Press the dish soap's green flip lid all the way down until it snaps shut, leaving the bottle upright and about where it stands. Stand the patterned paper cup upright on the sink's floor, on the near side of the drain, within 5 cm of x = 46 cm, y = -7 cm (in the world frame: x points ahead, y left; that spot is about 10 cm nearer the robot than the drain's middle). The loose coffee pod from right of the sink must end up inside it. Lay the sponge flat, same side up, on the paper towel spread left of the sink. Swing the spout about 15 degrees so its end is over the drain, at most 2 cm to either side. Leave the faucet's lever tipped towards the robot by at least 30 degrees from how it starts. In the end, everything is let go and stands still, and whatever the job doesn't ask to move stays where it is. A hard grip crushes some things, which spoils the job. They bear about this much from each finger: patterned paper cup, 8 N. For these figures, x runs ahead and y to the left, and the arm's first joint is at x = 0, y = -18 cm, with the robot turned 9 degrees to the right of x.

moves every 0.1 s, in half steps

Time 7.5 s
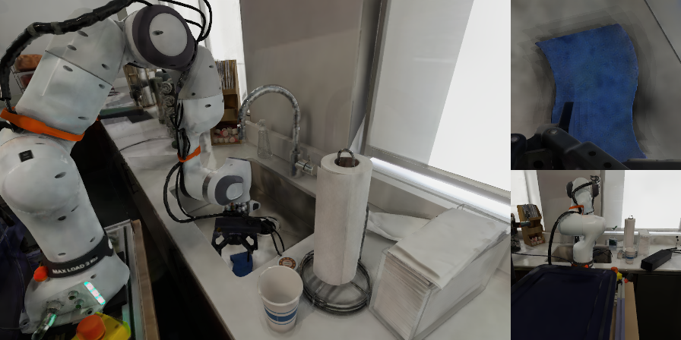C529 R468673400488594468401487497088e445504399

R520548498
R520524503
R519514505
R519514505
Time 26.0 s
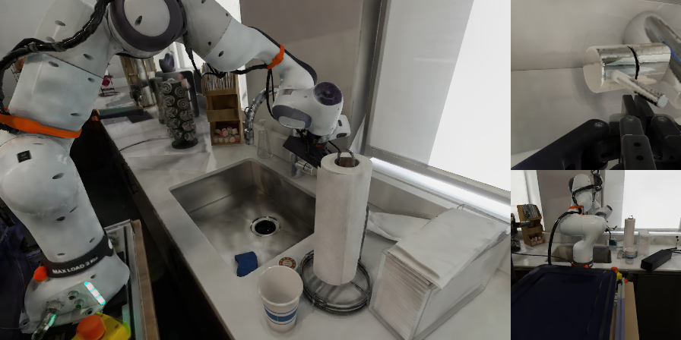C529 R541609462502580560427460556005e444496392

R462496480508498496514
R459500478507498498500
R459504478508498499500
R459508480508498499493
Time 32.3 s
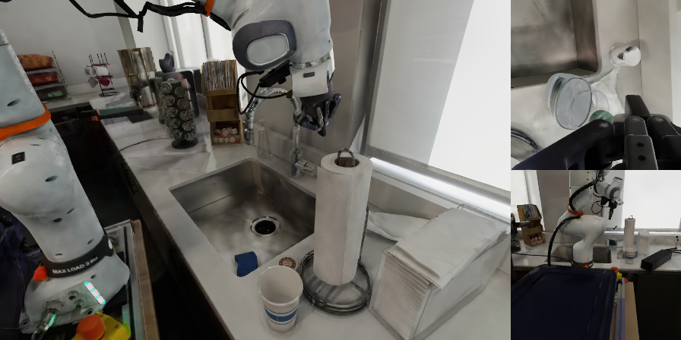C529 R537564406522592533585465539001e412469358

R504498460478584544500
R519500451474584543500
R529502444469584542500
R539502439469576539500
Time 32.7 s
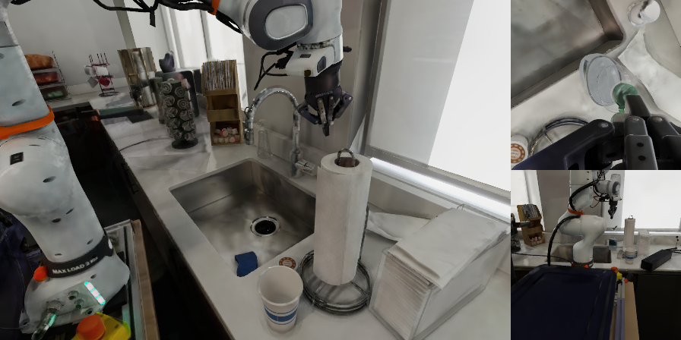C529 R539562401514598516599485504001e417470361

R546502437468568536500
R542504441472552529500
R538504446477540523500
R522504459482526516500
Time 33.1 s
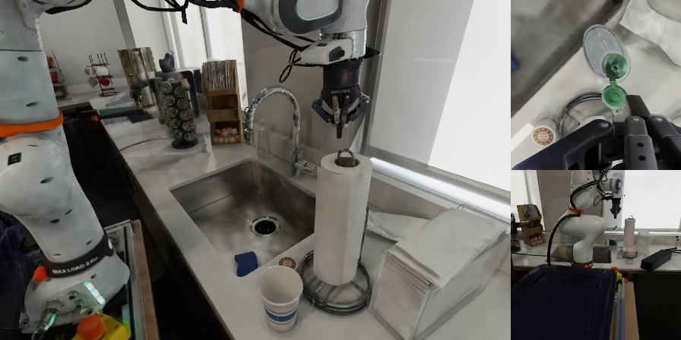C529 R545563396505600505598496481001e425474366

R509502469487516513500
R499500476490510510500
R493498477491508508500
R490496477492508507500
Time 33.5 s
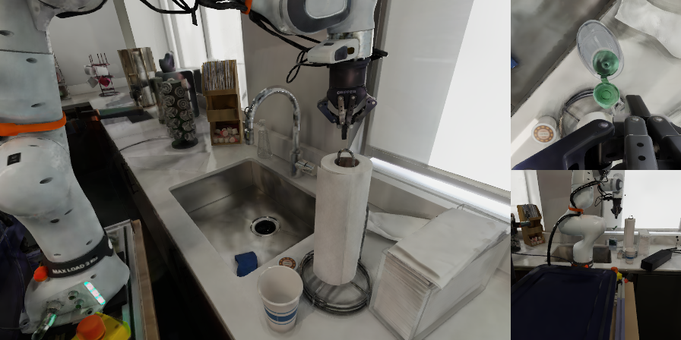C529 R547563395504600502597497477001e428476368

R487498477494506508500
R489498481495504506500
R493500487496504505500
R498502493
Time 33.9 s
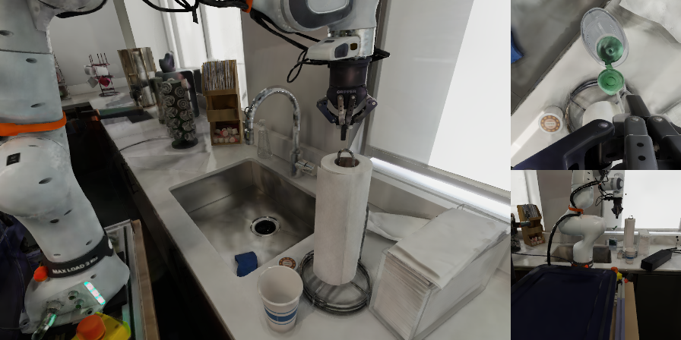C529 R546562392501600500597499475001e429476368

hold
hold
hold
hold
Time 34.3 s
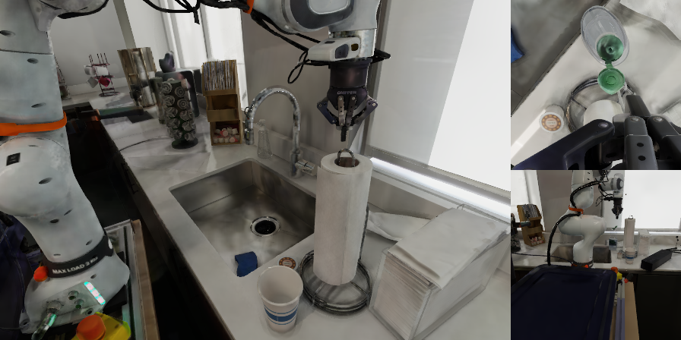C529 R546563392501600499597499474001e429476368

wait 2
R492514488
R485528478
R476550460
R469566449
R471576456
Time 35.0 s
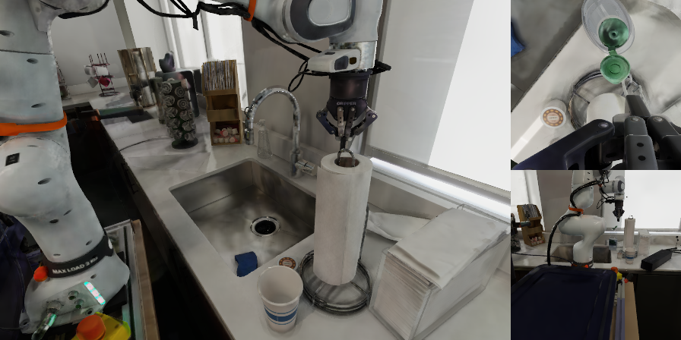C529 R544569387499600498596501472001e429476368

R472578465505496497500
R477576481505494497500
R482576493505494497500
R488568503507494495500
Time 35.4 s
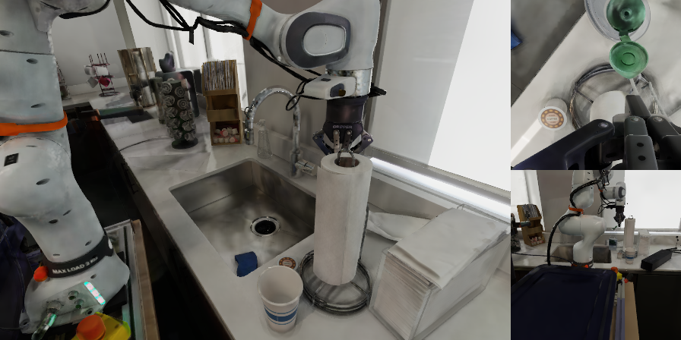C529 R541580383498600497596501472001e430476367

R492562507507494495500
R494542508507494495500
R494526511508494496500
R496512512508494496500
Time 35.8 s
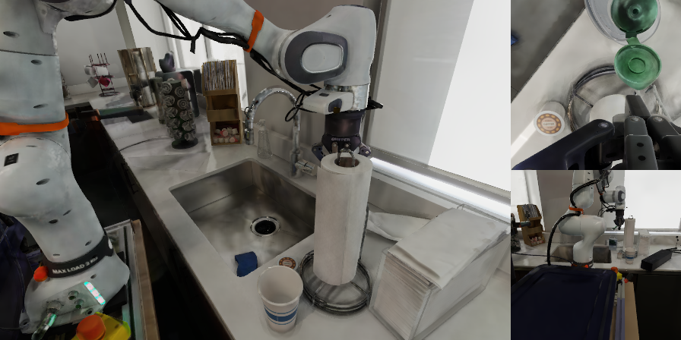C529 R541586382498600496596501472001e431477368

R496506512509496495500
R497506513509496495500
R496506512509496495500
R493506509507496498500
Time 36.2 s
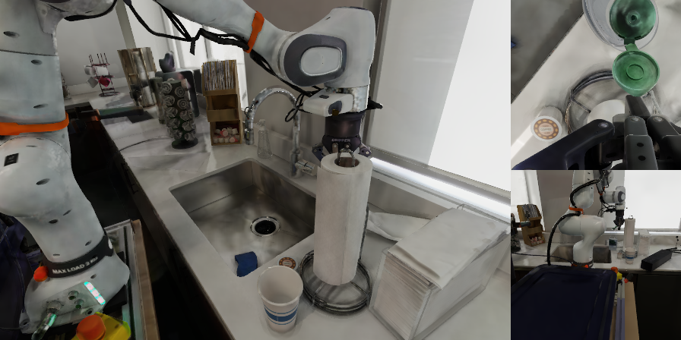C529 R542586383500600498596500474001e431477368

R491502505504498498500
R492498504
R493494502
R496494502
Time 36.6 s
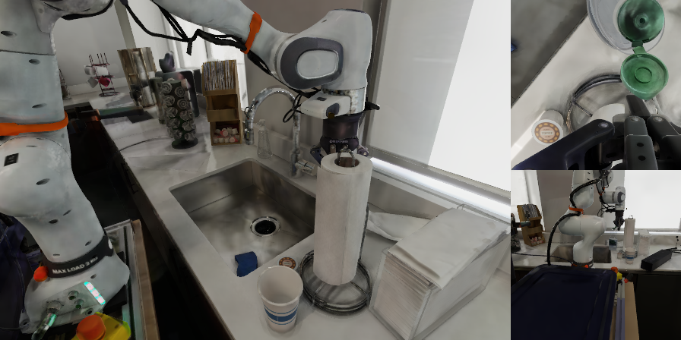C529 R541587383500600500597500474001e430477368

R497496500
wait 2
R503504500
R503502500
R504502498
R504502498
R504502498
R504502498
R504502498
R507498508
R510492516
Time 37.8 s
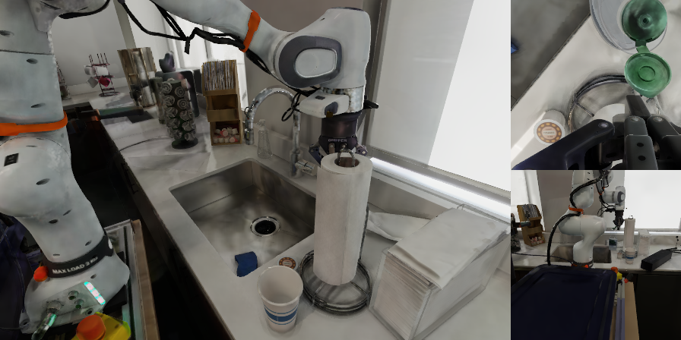C529 R540586384500600500597500474001e429476367

R513482523
R513472526
R513466526
R508464525
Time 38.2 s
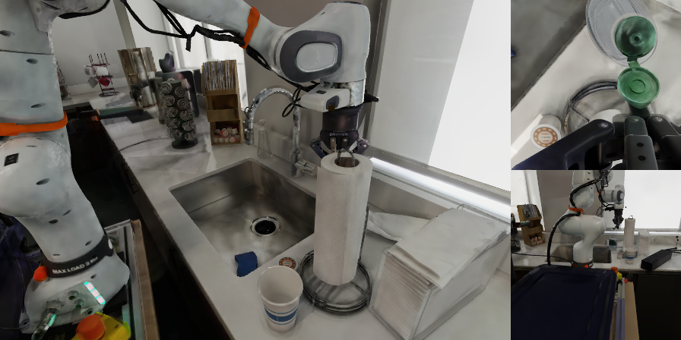C529 R542584386502600501597498476001e429476367

R506466525
R504468524499504504500
R503472525498504506500
R503476525498504506500
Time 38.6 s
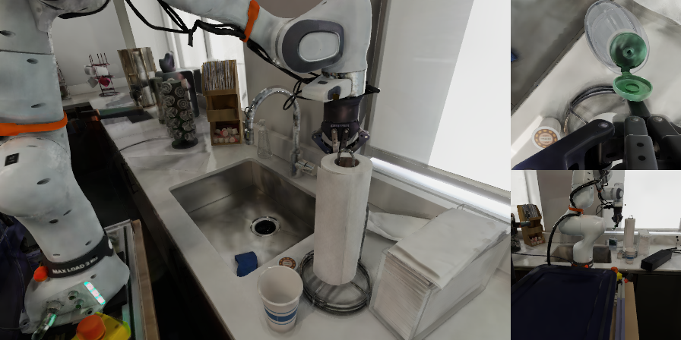C529 R543579390502600501597498476001e429476368

R503482528496504505500
R505488529498504503500
R504494524496504505500
R503496515496506505500
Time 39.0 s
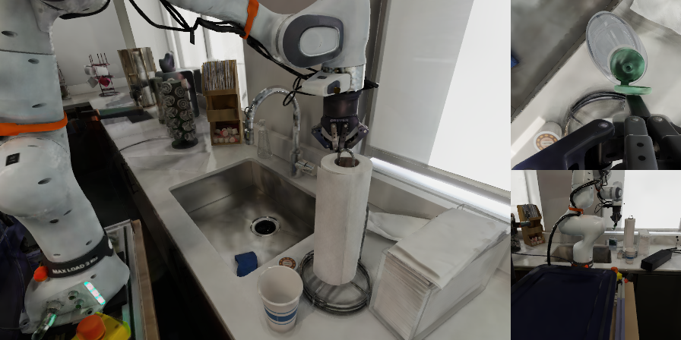C529 R544578393502600501597498477001e429476369

R501496508496506505500
R501496506496506505500
R499496504496504505500
R499494504496504505500
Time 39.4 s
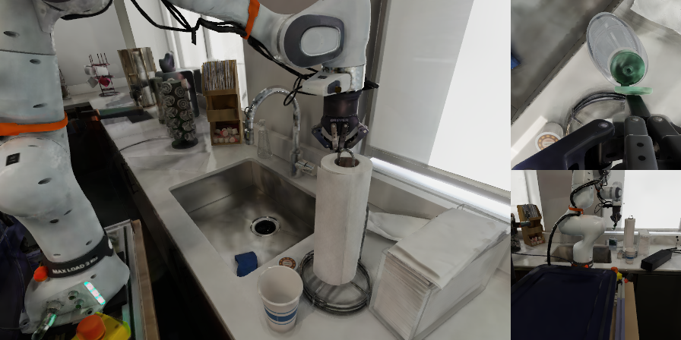C529 R543578394501600501597499476001e430477369

R502496504
R502498501
hold
R501500496
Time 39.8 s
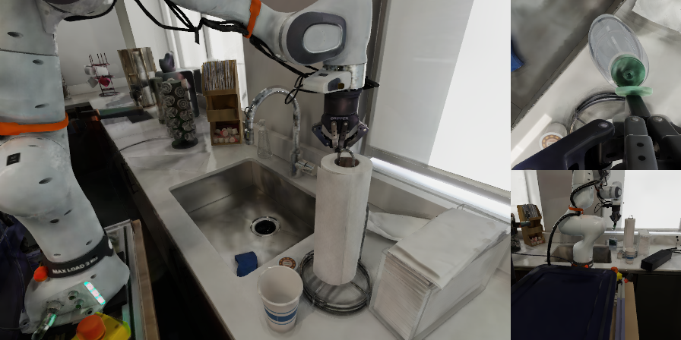C529 R544578395500600500597500475001e431477370

R502500494
R501498496
hold
hold
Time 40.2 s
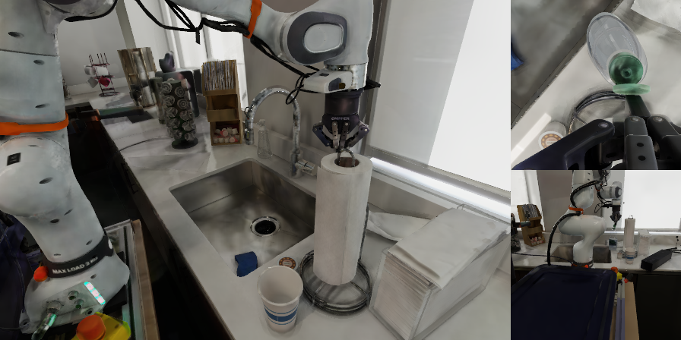C529 R544578394500600500597500474001e431478370

hold
R499502504
R501506511
R503510515
R505514519
R505518517
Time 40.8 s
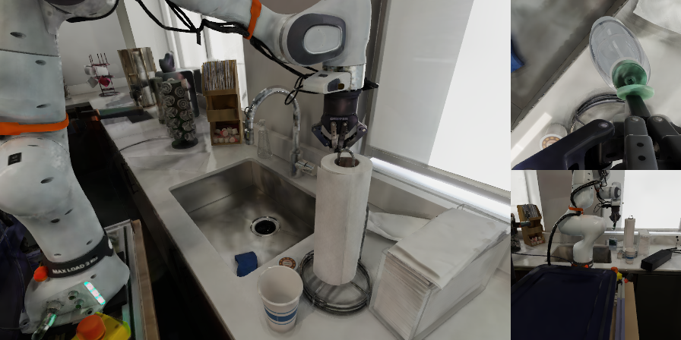C529 R544578396500600499597500475001e431478371

R506520515
R507520511
R507520508
R508520506
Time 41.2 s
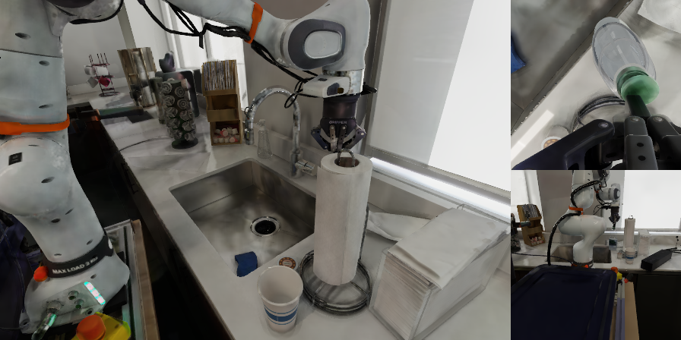C529 R543581397498600498597501475001e432479372

R509520507
R509516507504502495500
R509512507504502495500
R508512509504502495500
R508512509504502495500
R508512509504502495500
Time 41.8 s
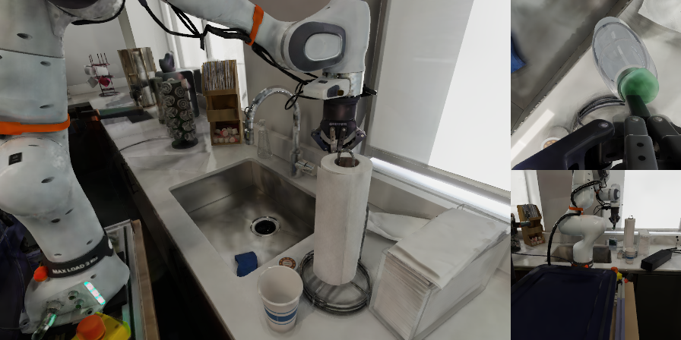C529 R543582397498600498597501475001e433479372

R508512509504502495500
R505512507
R502512504
R497512500
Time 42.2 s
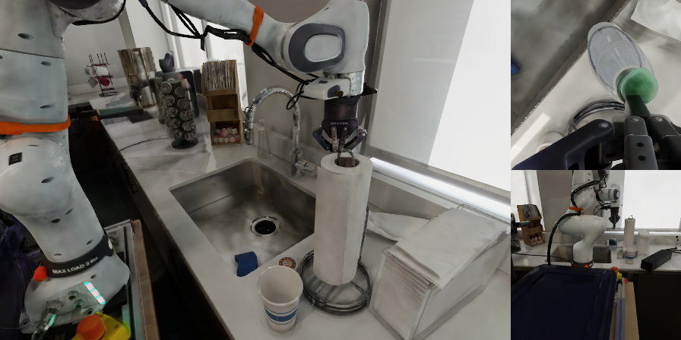C529 R545582398501600499597499474001e433479373

R494512498
R494512498
R492510497
R491510498
R491510498
R488508496
R487504494
R485500493
R483496492
R485492493
R488486496
R490482497
R492478501
R492478501
R492478501
R492478501
R492478501
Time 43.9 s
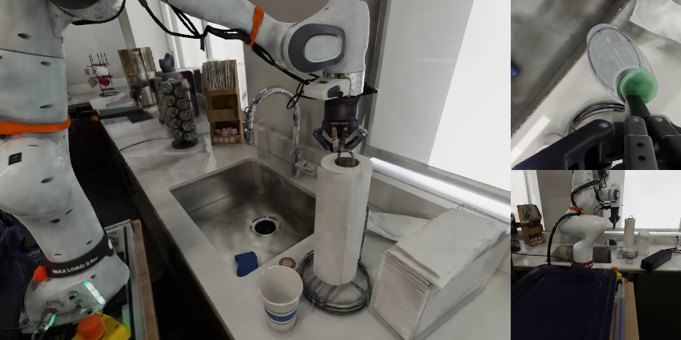C529 R545582398501600499597499474001e433479372

R492478501
R493480499
R495482496
R498490496
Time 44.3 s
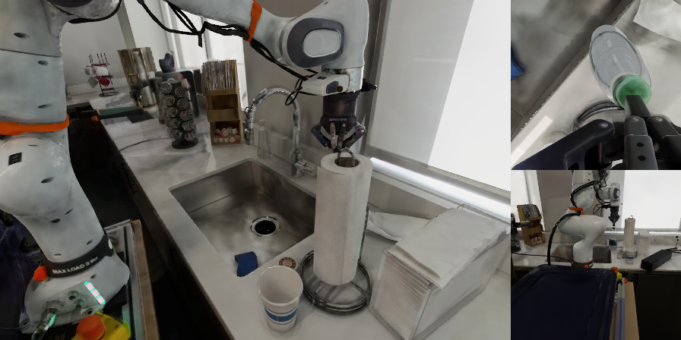C529 R544579398500600500597500474001e432478372

R501496496
R502502497
R502504497
R504504498
R504504498
R504504498
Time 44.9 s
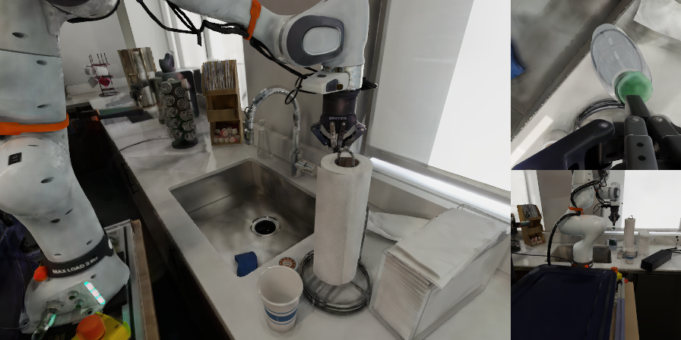C529 R544579398500600500597500474001e432478371

R504504498
R504504498
R503504500
R504502501
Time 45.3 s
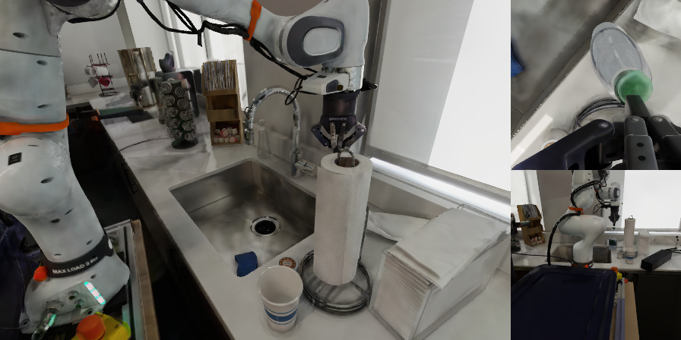C529 R544579398500600500597500474001e432478371

hold
hold
hold
hold
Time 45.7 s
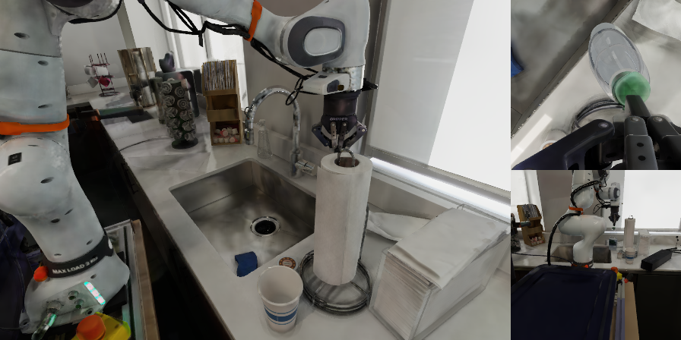C529 R544579398500600499597500474001e432479372

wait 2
R500506503
R502512504
R502518504
R503520505
R503520505
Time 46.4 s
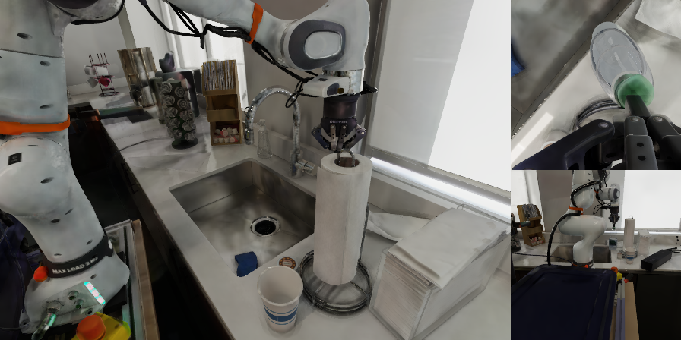C529 R544581398499600499597501474001e433479372

R505520504
R506514505
R505512504
R505512504
R505512504
R505512504
